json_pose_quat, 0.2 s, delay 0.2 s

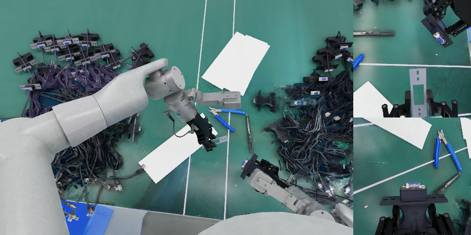R 310 -149 90, 59 47 -66, 81 -39 44, 40. L 375 -11 128, -23 -57 -79, -95 -3 30, 22. Camera 116 67 879, 39 4 -92, 11 -99 0
{"right": {"position": [0.310, -0.149, 0.090], "rotation": [0.009, -0.726, -0.551, -0.411], "gripper": 0.040}, "left": {"position": [0.375, -0.011, 0.128], "rotation": [0.306, 0.710, -0.625, 0.105], "gripper": 0.022}}

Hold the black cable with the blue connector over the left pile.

{"right": {"position": [0.332, -0.124, 0.101], "rotation": [-0.016, -0.703, -0.479, -0.526], "gripper": 0.000}, "left": {"position": [0.361, -0.039, 0.158], "rotation": [0.376, 0.786, -0.474, 0.127], "gripper": 0.011}}
